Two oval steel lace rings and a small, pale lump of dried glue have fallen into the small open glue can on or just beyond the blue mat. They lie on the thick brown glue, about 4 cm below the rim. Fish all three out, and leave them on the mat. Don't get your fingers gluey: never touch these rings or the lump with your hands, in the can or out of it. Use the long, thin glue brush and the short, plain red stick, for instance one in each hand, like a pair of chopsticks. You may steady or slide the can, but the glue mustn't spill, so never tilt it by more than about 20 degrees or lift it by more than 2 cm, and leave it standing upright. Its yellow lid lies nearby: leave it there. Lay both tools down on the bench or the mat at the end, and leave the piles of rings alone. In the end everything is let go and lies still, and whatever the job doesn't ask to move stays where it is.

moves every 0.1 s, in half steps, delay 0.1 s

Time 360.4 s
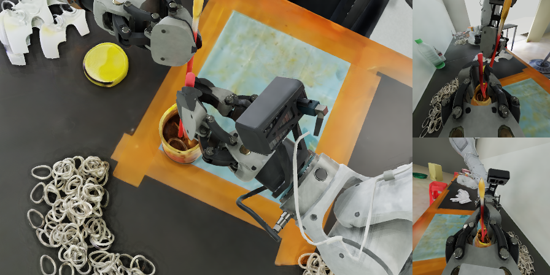C575 R503609303579484441439471426006e441558390 L500621296422500562562515577010e604567277

R501504506 L500508500
R501504506 L500504500
R504504507
R504504507
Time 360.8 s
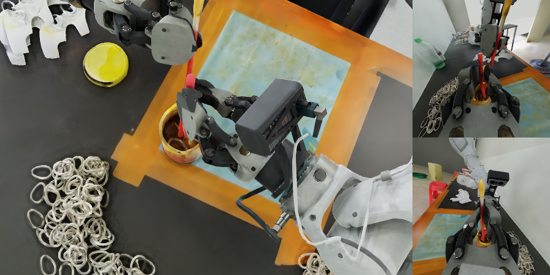C575 R503609304579484441439470426006e441558390 L500621296422500562562515577010e604568278

R505504509
R505504509
R505504509
R505504509
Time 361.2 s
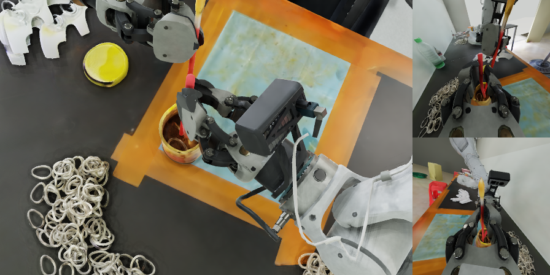C575 R504609304579484441439470426006e441558391 L500621296422500562562515577010e604568278

R505504509
R502504508
R501504506
R502502504 L499502498
